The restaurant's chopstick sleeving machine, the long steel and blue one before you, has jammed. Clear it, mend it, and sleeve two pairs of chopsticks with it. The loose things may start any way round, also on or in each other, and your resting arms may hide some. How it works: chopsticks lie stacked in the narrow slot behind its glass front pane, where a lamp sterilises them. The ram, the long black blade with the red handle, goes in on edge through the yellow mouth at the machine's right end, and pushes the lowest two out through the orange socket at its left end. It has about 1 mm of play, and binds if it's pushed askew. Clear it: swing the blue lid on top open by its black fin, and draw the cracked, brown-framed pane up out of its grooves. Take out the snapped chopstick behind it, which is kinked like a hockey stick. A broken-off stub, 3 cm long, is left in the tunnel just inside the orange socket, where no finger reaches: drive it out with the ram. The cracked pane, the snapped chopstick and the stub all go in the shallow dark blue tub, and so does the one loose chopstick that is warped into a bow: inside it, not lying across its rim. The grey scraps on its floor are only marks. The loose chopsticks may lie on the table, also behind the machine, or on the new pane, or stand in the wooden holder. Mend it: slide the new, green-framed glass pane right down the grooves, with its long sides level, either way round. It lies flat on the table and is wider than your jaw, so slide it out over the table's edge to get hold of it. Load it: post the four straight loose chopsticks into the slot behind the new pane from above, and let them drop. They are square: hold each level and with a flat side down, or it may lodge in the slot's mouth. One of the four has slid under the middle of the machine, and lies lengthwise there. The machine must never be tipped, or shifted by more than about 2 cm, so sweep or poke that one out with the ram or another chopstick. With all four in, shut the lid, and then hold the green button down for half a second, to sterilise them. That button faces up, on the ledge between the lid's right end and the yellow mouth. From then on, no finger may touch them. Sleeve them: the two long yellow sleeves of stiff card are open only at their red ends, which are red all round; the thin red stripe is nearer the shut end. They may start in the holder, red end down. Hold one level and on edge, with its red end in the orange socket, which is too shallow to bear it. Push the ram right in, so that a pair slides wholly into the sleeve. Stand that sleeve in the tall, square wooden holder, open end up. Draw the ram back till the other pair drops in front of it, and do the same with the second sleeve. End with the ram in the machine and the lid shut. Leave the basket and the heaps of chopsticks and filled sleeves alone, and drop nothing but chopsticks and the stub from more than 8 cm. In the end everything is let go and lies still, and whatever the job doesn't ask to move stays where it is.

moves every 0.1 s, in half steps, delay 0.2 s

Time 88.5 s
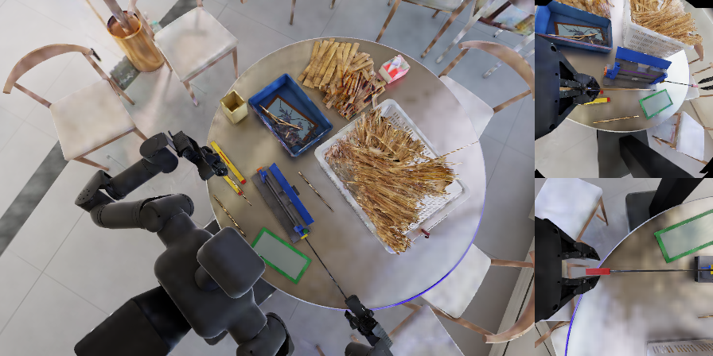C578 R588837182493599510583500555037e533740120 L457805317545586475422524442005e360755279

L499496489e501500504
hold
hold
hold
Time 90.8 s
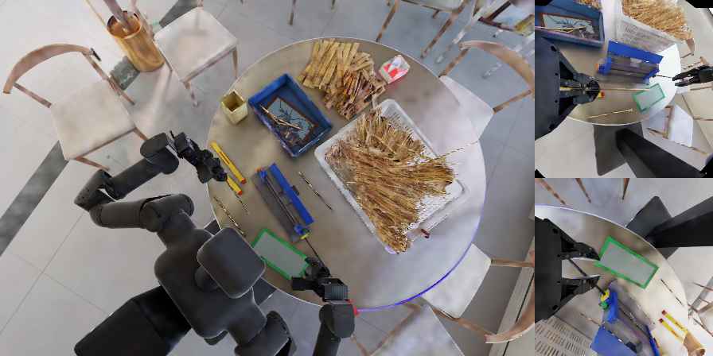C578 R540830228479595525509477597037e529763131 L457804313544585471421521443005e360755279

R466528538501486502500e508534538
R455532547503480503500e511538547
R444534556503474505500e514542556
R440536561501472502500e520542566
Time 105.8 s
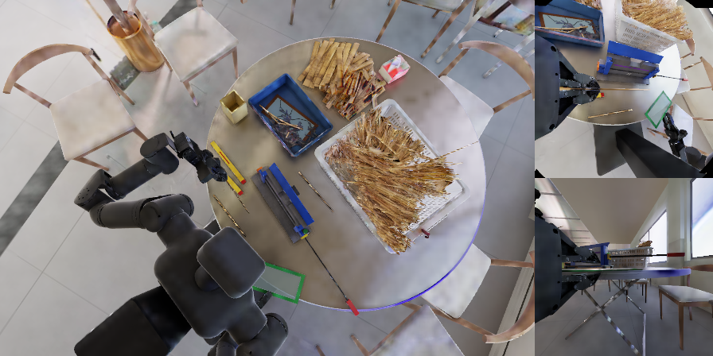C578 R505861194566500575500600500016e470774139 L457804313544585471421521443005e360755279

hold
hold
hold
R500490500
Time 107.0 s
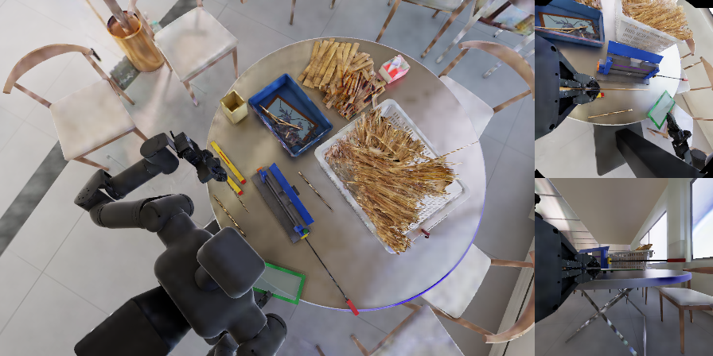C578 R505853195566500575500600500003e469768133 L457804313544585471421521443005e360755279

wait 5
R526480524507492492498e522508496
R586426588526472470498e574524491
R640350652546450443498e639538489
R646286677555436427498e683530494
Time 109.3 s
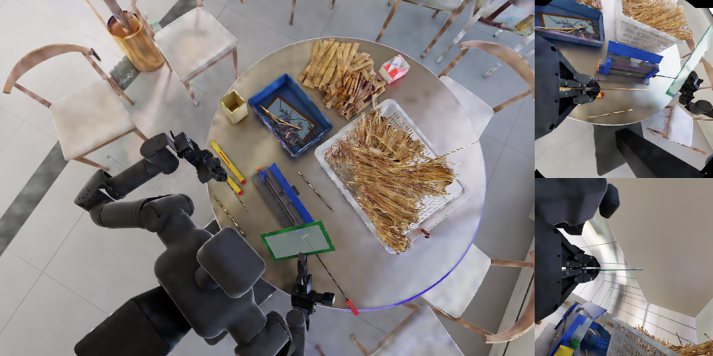C578 R536797244492444582536576555003e520771134 L457804313544585471421521443005e360755279

R529466621485478508498e564506546
R517458624482474505498e569498550
R499452623479470500498e572492553
R485448614475466495498e573482555
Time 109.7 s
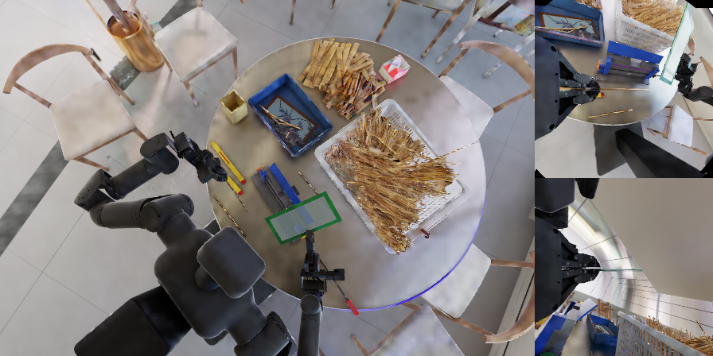C578 R541794268483455588521585548003e531772143 L457804313544585471421521443005e360755279

R469446597472464490498e576474554
R458448577472464483498e572466553
R450456556471462477498e568460552
R450462535471464471498e563454548
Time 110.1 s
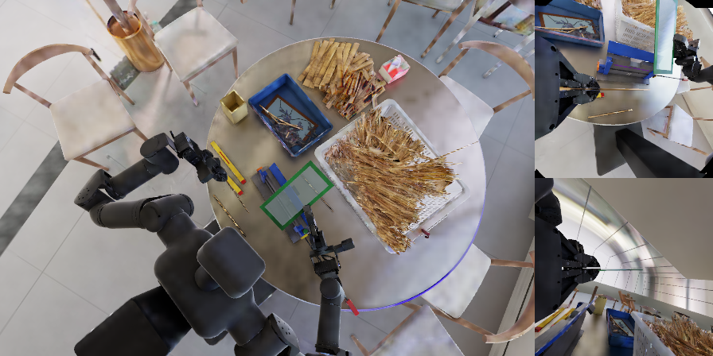C578 R534787288459477588516594531003e545768153 L457804313544585471421521443005e360755279

R458468515472468467498e557450540
R463476497475470465498e550450536
R475484486477474464498e541452531
R485488481482478468498e534456525
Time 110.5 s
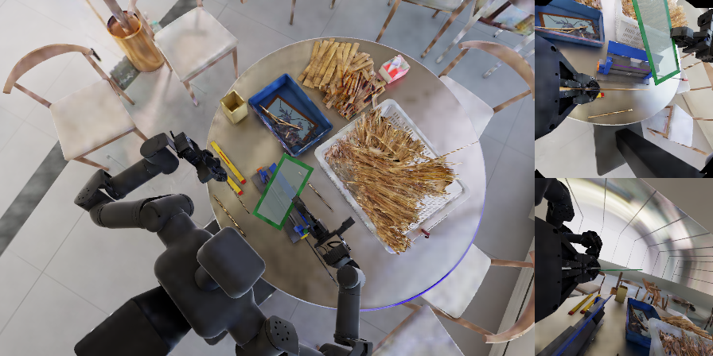C578 R524784292437509577531594515003e556759161 L457804313544585471421521443005e360755279

R494490479487482473498e528462519
R497494482490488478498e519470514
R500492492493494488498e510482507
R501494498e505492504
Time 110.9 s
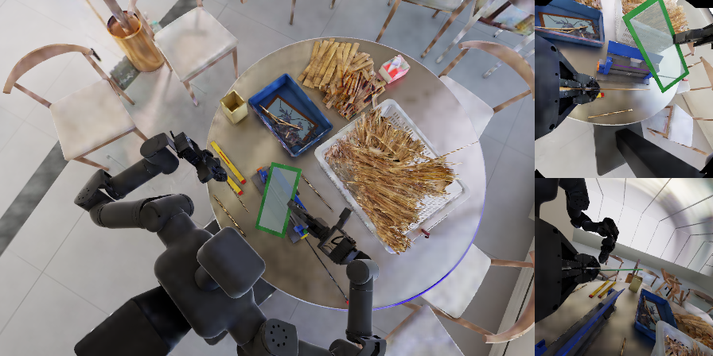C578 R521784287431531566548587509003e562752165 L457804313544585471421521443005e360755279

R502496501
R501496502
R503494503
R501496502
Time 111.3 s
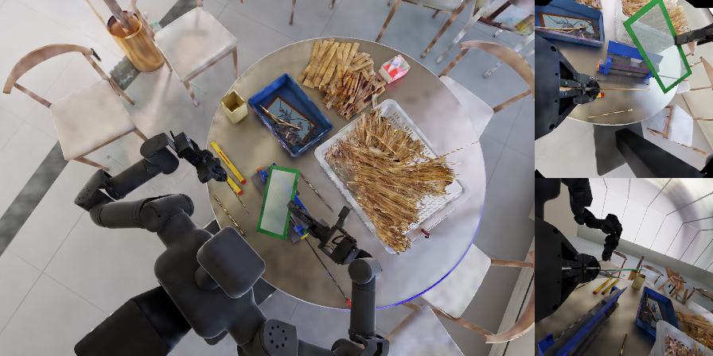C578 R521783286431533564550586508003e563750166 L457804313544585471421521443005e360755279

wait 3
R495498503501496496498e502498507
R478498510502490488498e509494526
R455500518501480477498e517488549
R438502519502470465498e522476573
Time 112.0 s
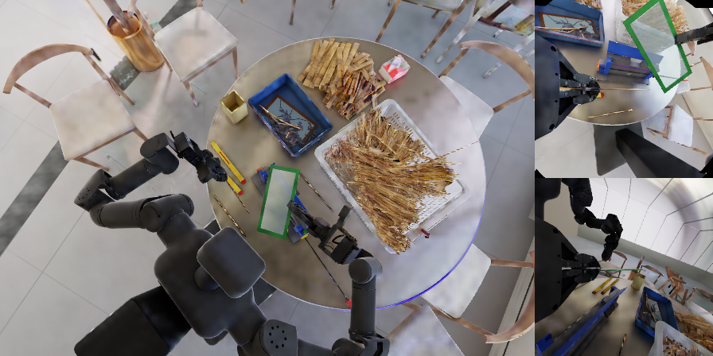C578 R520783287431536563552585510003e564749169 L457804313544585471421521443005e360755279

R435506520504462451498e526460589
R442512518503460440498e524442601
R458516517503460432498e521424606
R483518514505460428498e511410603
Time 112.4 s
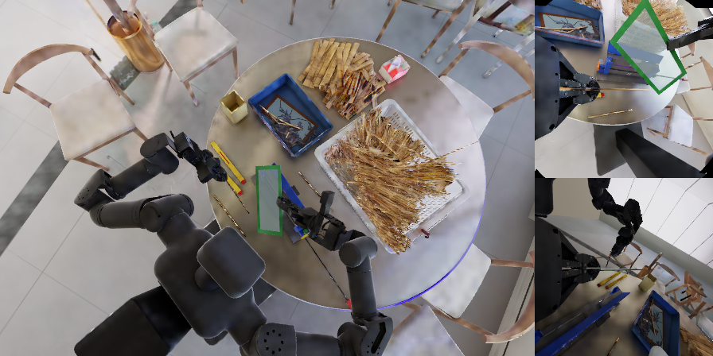C578 R508786291433558547573564525003e568742184 L457804313544585471421521443005e360755279

R509518513505464426498e501404594
R530514513505468428498e493404581
R538508511504474437498e487412565
R542502513505482449498e487430544
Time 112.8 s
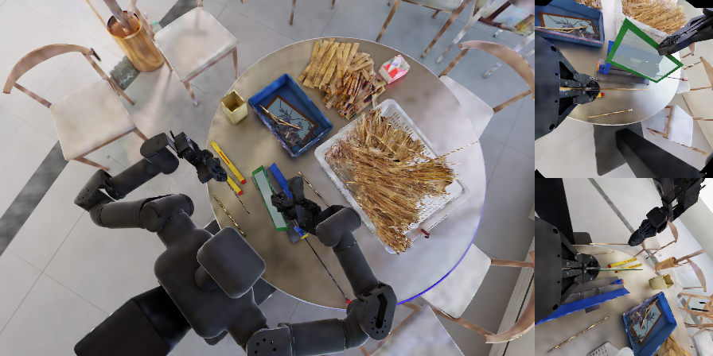C578 R507790293459585534585522547003e569726202 L457804313544585471421521443005e360755279

R531500507503490468498e491456524
R515498505502496486498e496482507
R506500502
hold
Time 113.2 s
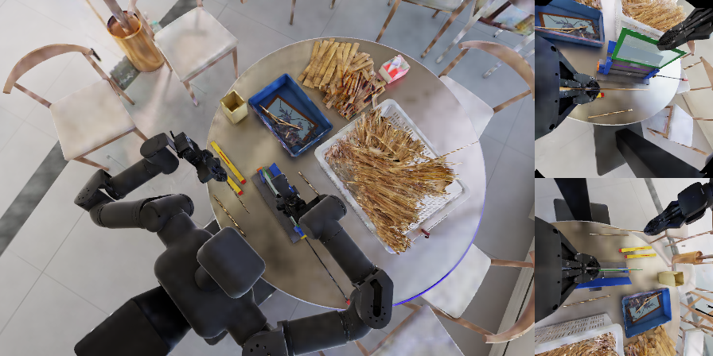C578 R513791295477592533584501555003e567716210 L457804313544585471421521443005e360755279

hold
R504500501
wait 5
R500512500
R498522499
R495528496501500502498
R494524498
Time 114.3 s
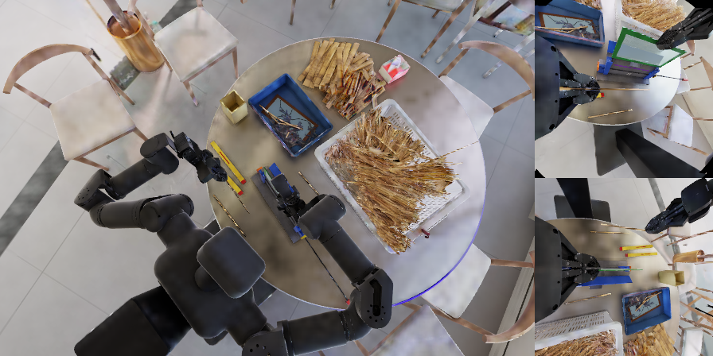C578 R513793295479592534584499555003e567716210 L457804313544585471421521443005e360755279

R497522497
R497518497
R499518498
R499518498
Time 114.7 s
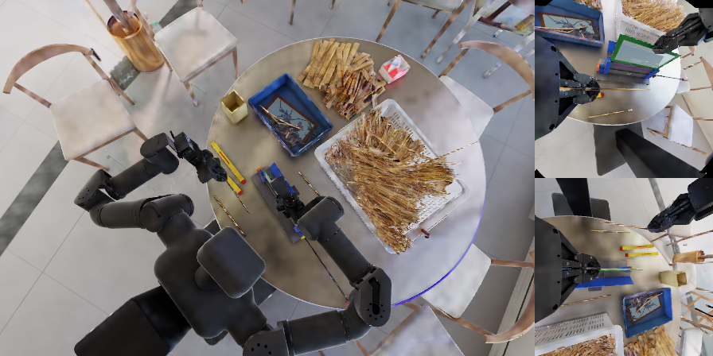C578 R513797295478591534583499555003e568719209 L457804313544585471421521443005e360755279

R501520498
R498522499
R498536499
R498550499
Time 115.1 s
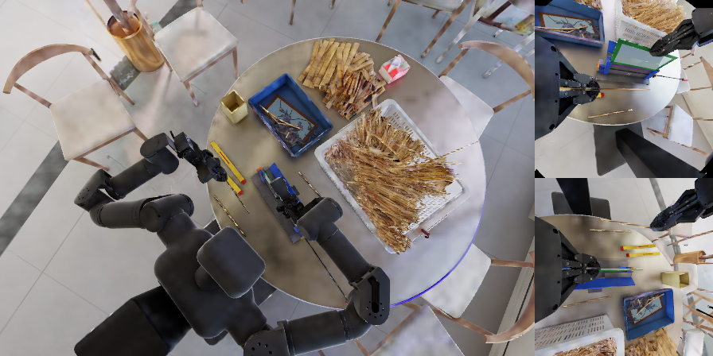C578 R513800295478591534583499555003e568722209 L457804313544585471421521443005e360755279

R498558499
R499558498
R499558498
R498556499
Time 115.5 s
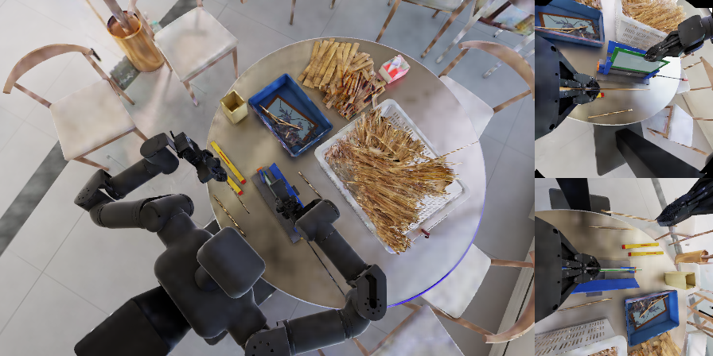C578 R513811295478591534583499555003e567727209 L457804313544585471421521443005e360755279

R499536498
R499530498
R498530501
R498532499
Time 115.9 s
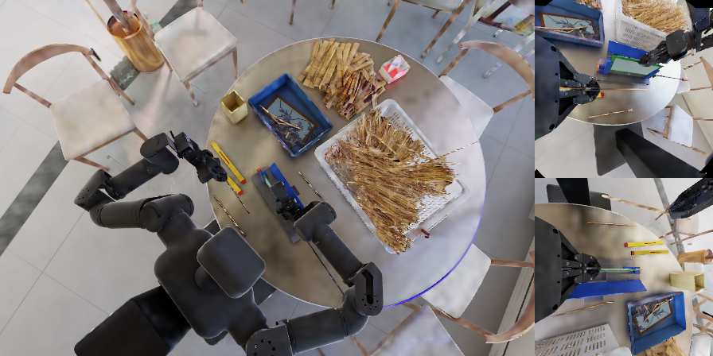C578 R513818295478591535583499555003e567732209 L457804313544585471421521443005e360755279

R498524499
R499516498
R498512499
R498512499
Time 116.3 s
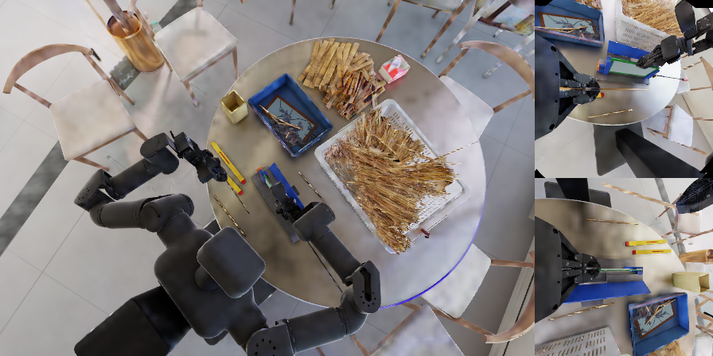C578 R513823295478591534583499555003e566734209 L457804313544585471421521443005e360755279

R498514499
R498514499
R498512499
R498512499
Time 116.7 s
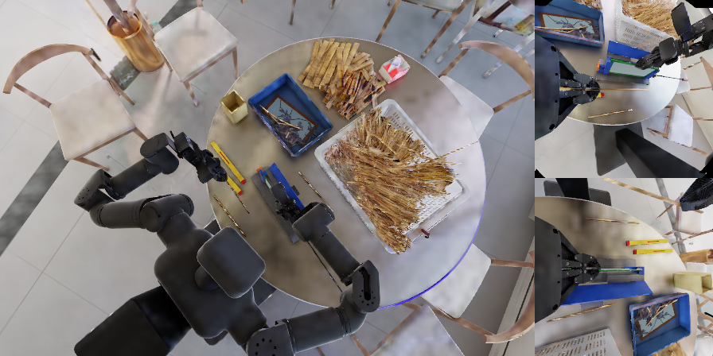C578 R513825295478591534583499555003e566735209 L457804313544585471421521443005e360755279

R498510499
R498506499
R498504499
hold
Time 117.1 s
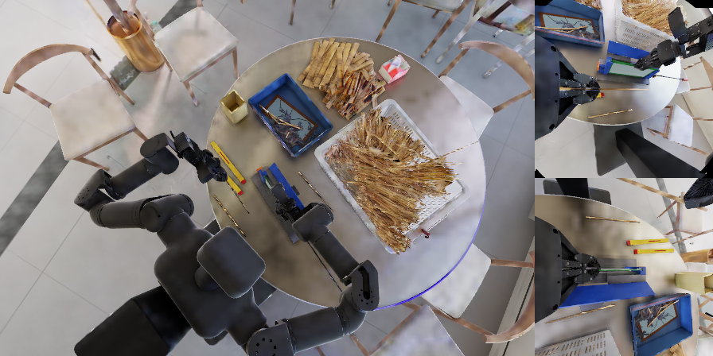C578 R513827295478591534584499555003e566736209 L457804313544585471421521443005e360755279

hold
R498500499499500502520
R498500499500500500520
R500500500500500500516
R499500498500500500506
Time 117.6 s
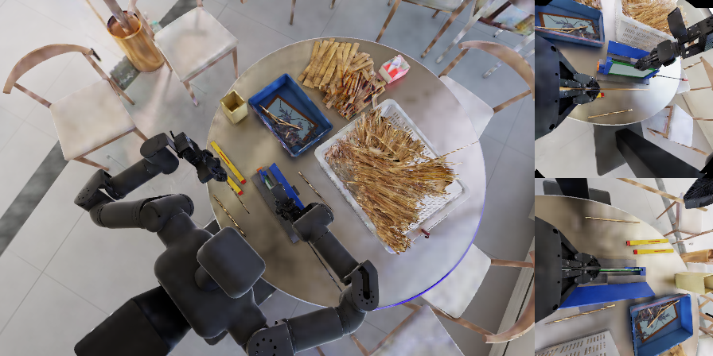C578 R513827295478591535584500555016e566736209 L457804313544585471421521443005e360755279

hold
hold
hold
hold
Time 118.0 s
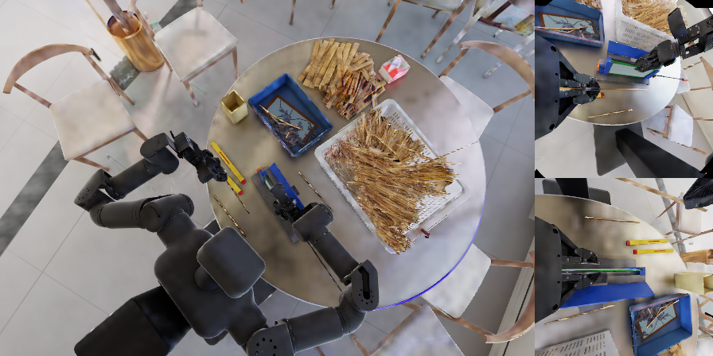C578 R513827295478591535584500555021e566736209 L457804313544585471421521443005e360755279

R500492500
R500482500
R501458502
R503442503
R505450506
R507466506
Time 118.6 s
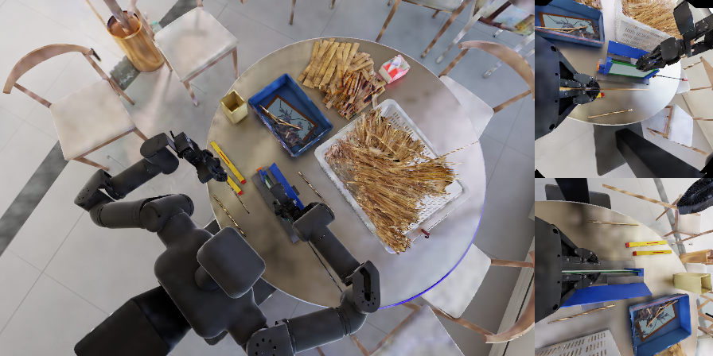C578 R512820294477591534584501555021e566734209 L457804313544585471421521443005e360755279

R504484501
R503492503
hold
hold
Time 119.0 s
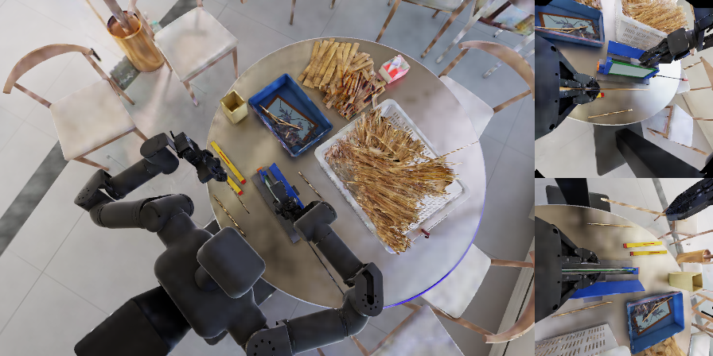C578 R512816294478591534584500555021e567731209 L457804313544585471421521443005e360755279

R449524460493492504500e496508507
R359566379481480509500e489530517
R334572348478476512500e484538520
R405540405485486508500e491524510
R480510477
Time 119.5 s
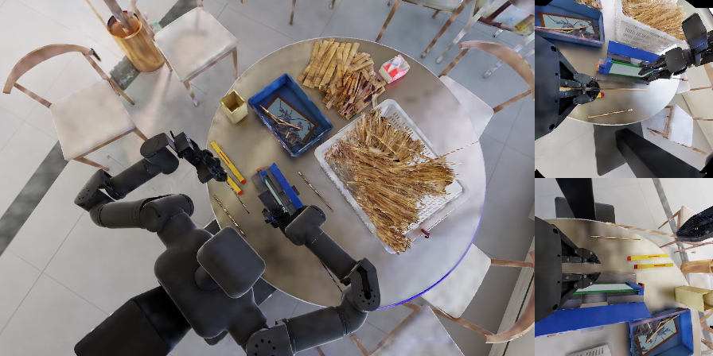C578 R491825276470593523577510562021e566733211 L457804313544585471421521443005e360755279

hold
hold
hold
R484516499e493512510
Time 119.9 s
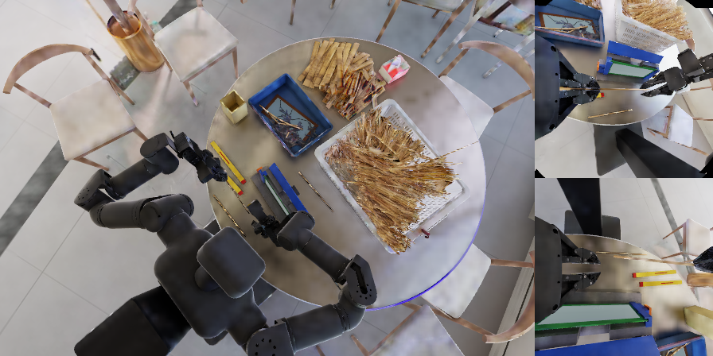C578 R489826273469593521577511563021e563737213 L457804313544585471421521443005e360755279

R450554491499500498500e473538536
R412594474496500493500e448566562
R390610455493498489500e429580571
R395598448493496489500e425574561
R427564459496498493500e445550538
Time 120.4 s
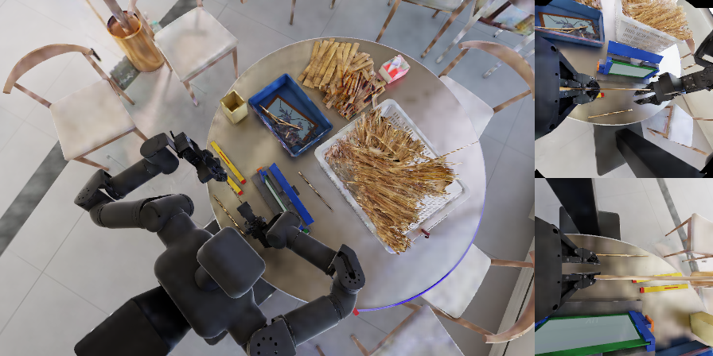C578 R475842271475595521578507562021e557745220 L457804313544585471421521443005e360755279

R466526480e477520514
R493506494
hold
hold
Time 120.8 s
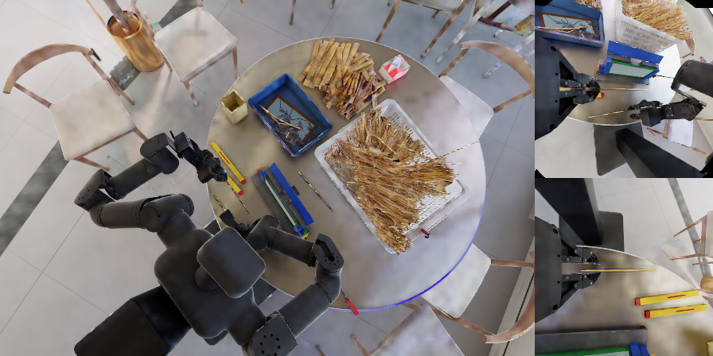C578 R466850265478596519578505563021e548753227 L457804313544585471421521443005e360755279

hold
R500512500
R500524500
R499538496
R497544495e489544474
R498536493e490546470
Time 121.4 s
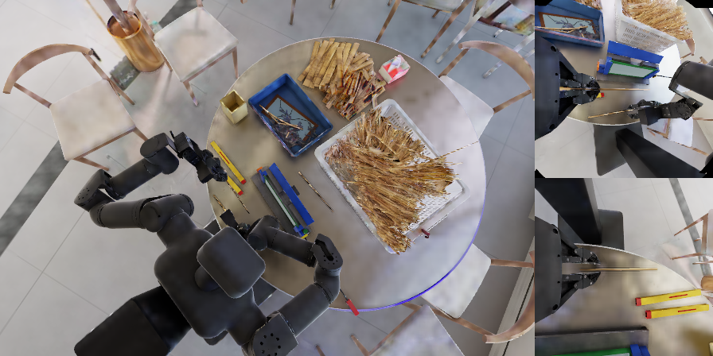C578 R466854266478596520578505563021e547756226 L457804313544585471421521443005e360755279

R496524493
R499516498
R501516498
R501510498500500500479e496518484
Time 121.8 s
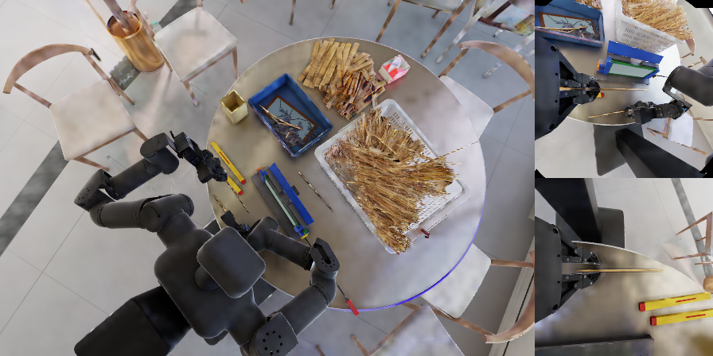C578 R466859265478596519578505563021e546761223 L457804313544585471421521443005e360755279

R501504498500500500479e498514487
R499500498499502502486
hold
hold
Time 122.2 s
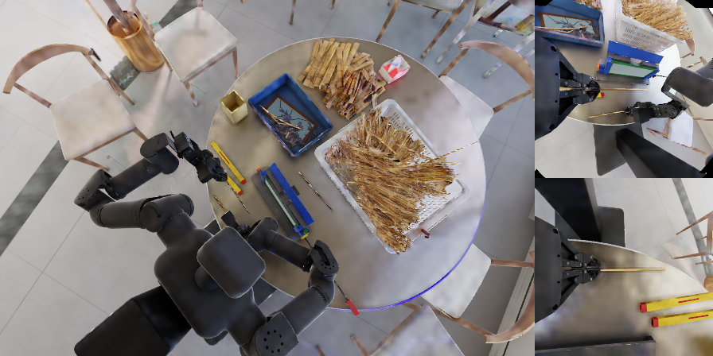C578 R466861265478596519578505563004e545763221 L457804313544585471421521443005e360755279

hold
R498484499
R500466500
R503456503
R505456506e507498492
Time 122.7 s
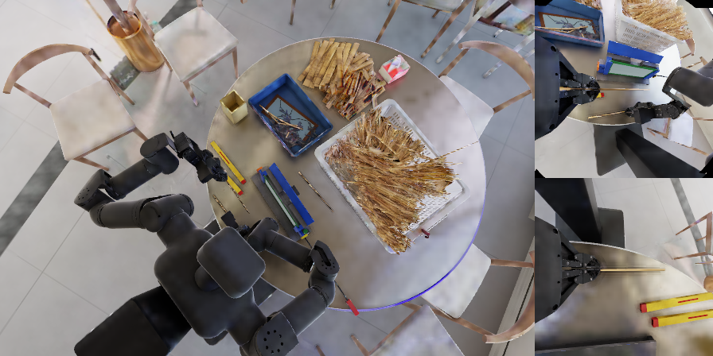C578 R465857265478596519578506562004e546763221 L457804313544585471421521443005e360755279

R503474505e502504492
R498492501
hold
hold
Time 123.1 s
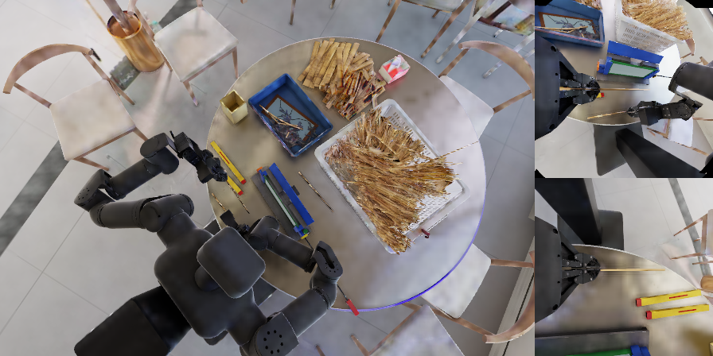C578 R466852265478596519578505562004e547762220 L457804313544585471421521443005e360755279

hold
R498500499500502500496e499504496
R489498501503508505496e499516481
R477496501505516512496e497532460
R470496502508524515496e494548438
R467496499509532517496e487558419
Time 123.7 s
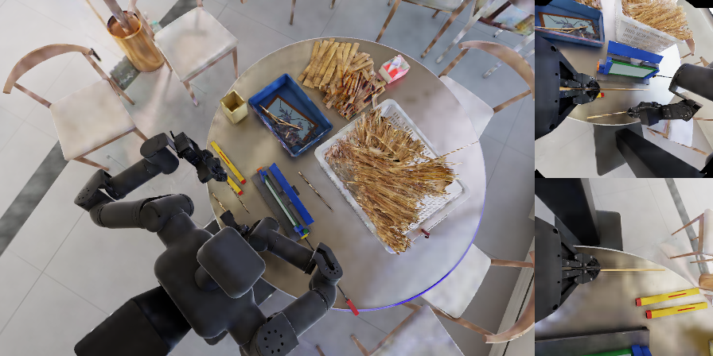C578 R464851266476594523581507558004e546766215 L457804313544585471421521443005e360755279

R474496490507540519496e480562400
R487500481505546518496e474560384
R505504470504550516496e467554371
R520510454499552510496e459542363
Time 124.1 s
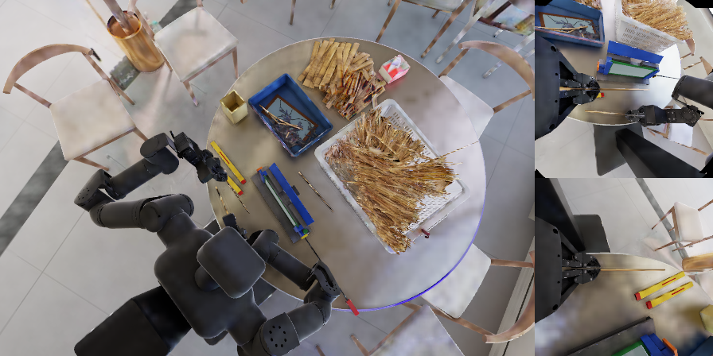C578 R461850266474589537593513535004e543776197 L457804313544585471421521443005e360755279

R533514437494554505496e456528362
R542516423493552502496e453512363
R550516410490548497496e456496368
R552516401487544494496e460484382
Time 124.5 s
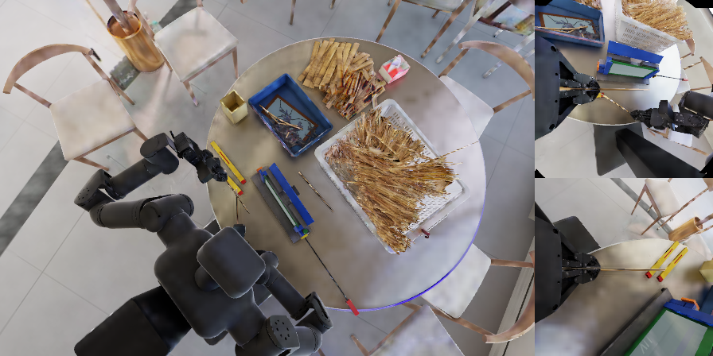C578 R469852256487589544599516498004e535782171 L457804313544585471421521443005e360755279

R549512400488538492496e464474395
R546508403488530490496e472470412
R535502417488524492496e477470431
R525500437490518493496e483476451
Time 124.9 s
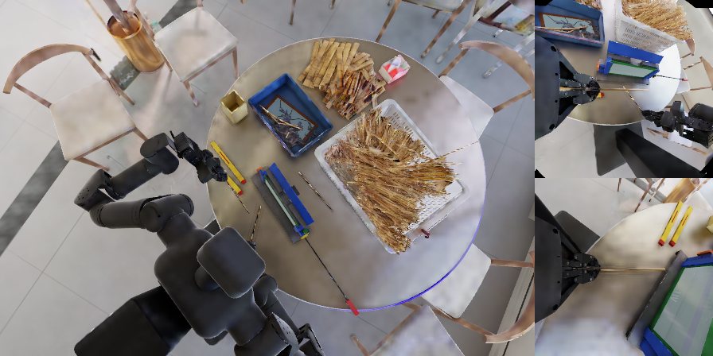C578 R480855237505592539595508470004e529779150 L457804313544585471421521443005e360755279

R515498463495510496496e490484472
R505500485e498492487
R503500497
hold
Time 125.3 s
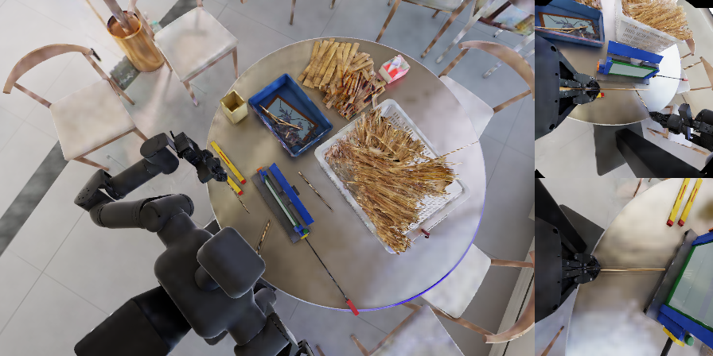C578 R484855229510594534593503462004e526775142 L457804313544585471421521443005e360755279

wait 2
R499498502500504500496e493500496
R497496503501510502496e475502486
R493494502503516505496e454500474
R494494492500524506496e432496461
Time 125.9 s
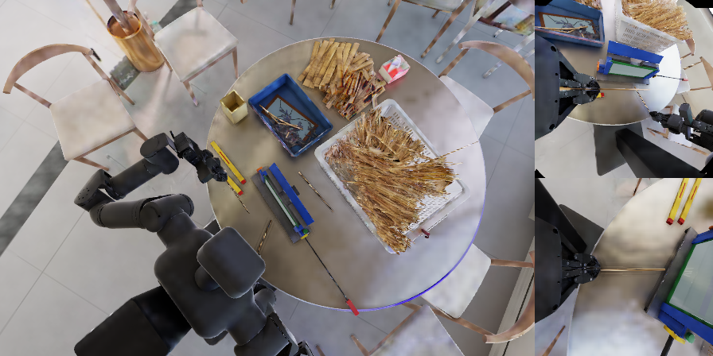C578 R484854229511593534591504459004e523775140 L457804313544585471421521443005e360755279

R501498477496528505496e418490453
R508504461493530504496e413480449
R515508444489532501496e417470450
R517510434487528500496e426464455
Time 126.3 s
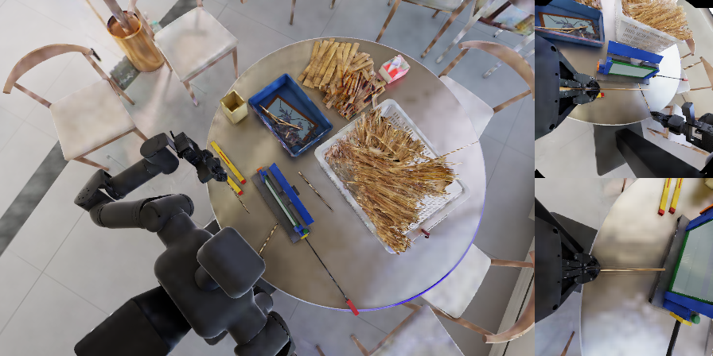C578 R486854226515594531582505444004e511773132 L457804313544585471421521443005e360755279

R514510439487522500496e442466464
R511506457492514500496e465476479
R504502480496506499496e484488489
R502500494
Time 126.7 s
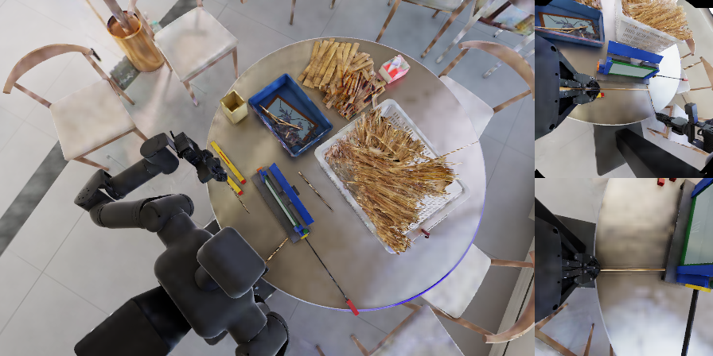C578 R489856215519596522573501432004e499768125 L457804313544585471421521443005e360755279

hold
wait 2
R502510501
R505520504
R510520509
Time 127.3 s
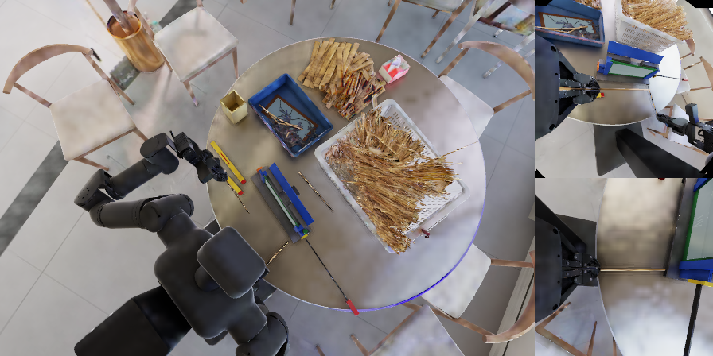C578 R489856215520596521572500431004e498767125 L457804313544585471421521443005e360755279

R516514515
R521510521
R524508524
R539504537
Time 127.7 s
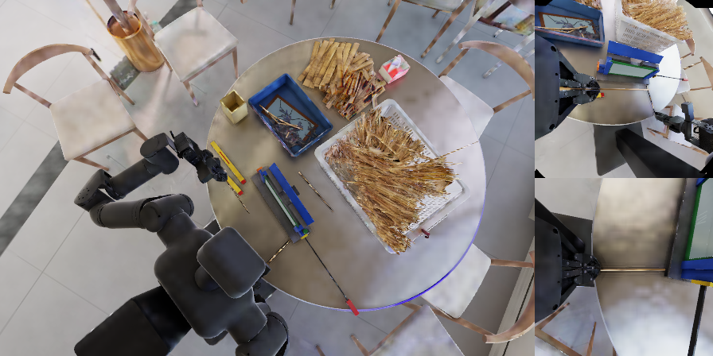C578 R491859217520596521572500431004e498770127 L457804313544585471421521443005e360755279

R550502548
R560498558
R560498558
R556500550501494498496
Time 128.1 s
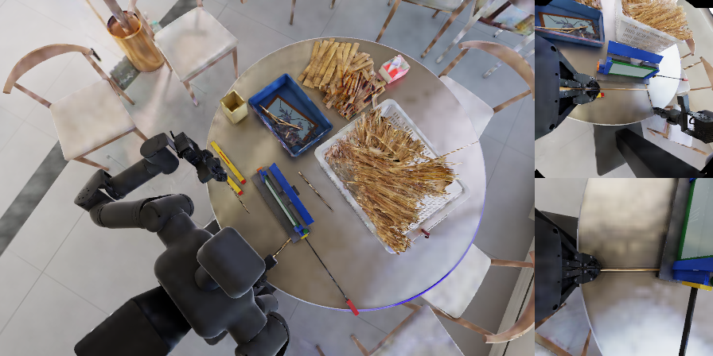C578 R499860225519596520572500431004e500775133 L457804313544585471421521443005e360755279

R554500541501488498496
R548498527501478498496
R544498515502470499496
R546500507501468496496
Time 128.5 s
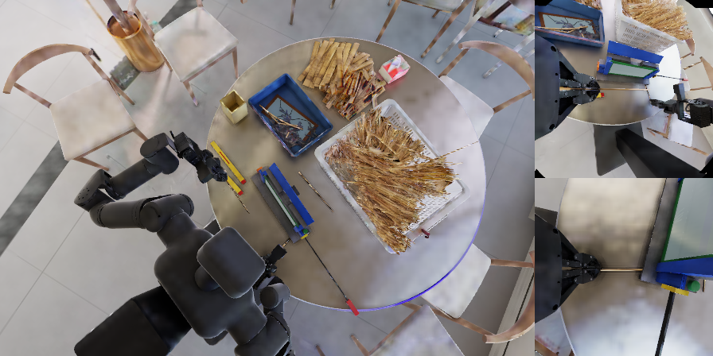C578 R508860233517596522578501438004e507780140 L457804313544585471421521443005e360755279

R546500507499468496496
R539500509499468498496
R536500511501468498496
R529498515501468498496
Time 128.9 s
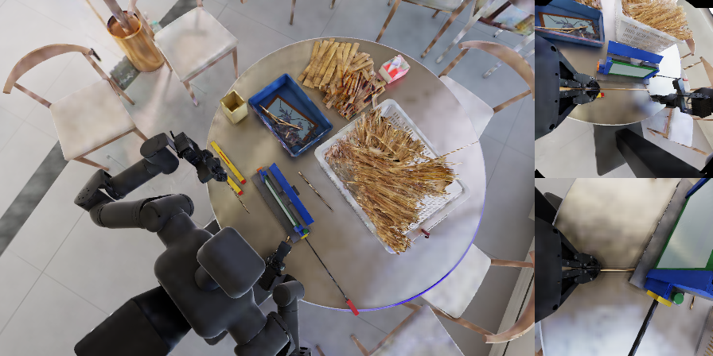C578 R515860235511596526591501458004e519778142 L457804313544585471421521443005e360755279

R526498516499468498496
R521498521501468498496
R521500521501468498496
R514500517499466498496
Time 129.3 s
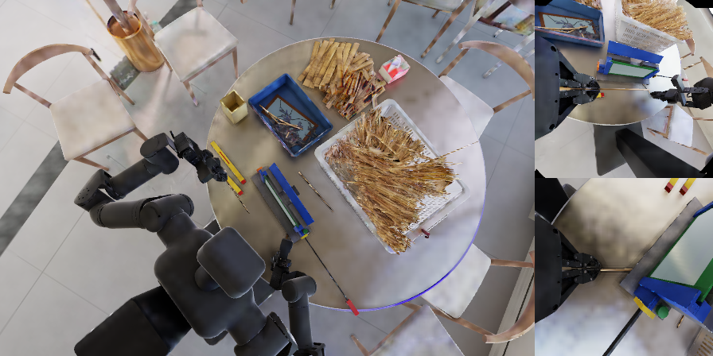C578 R518860238505596529598501480004e529776147 L457804313544585471421521443005e360755279

R513498519499468498496
R509498519501468498496
R509500517501468498496
R504500514499466498496
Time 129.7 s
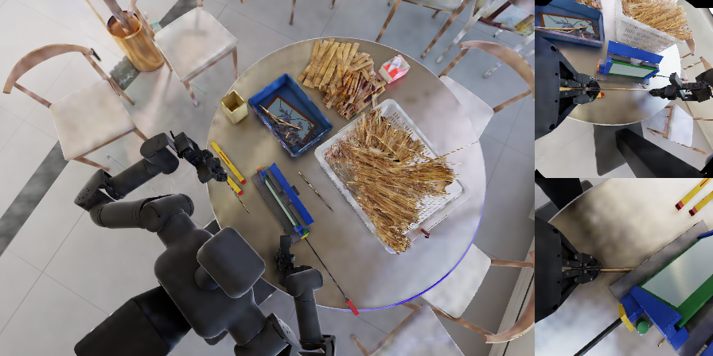C578 R519860242498596529600501504004e538774152 L457804313544585471421521443005e360755279

R504498514499466498496e552472534
R502498513501468498496e551468532
R507498512501468496496
R502500509499468498496
